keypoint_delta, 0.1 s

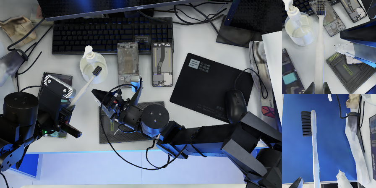R -108 691 288, -85 4 53, 3 100 -2, 40. L -176 676 254, 39 67 64, 85 0 -52, 10. Camera 866, 1 92 39, 100 -1 0

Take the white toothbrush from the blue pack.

R499497499501492500499501501 L500498501493498505510498495
